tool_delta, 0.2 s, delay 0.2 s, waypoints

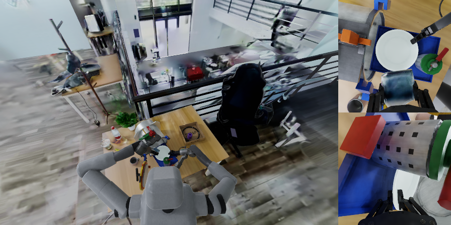R -13 1182 492, -77 62 17, -60 -79 13, 9. L -135 1021 450, 24 92 32, 79 1 -62, 51. Camera 1292, -1 76 65, 100 1 0

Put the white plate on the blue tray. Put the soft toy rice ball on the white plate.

R500501502504500500503 L515511531499499502496
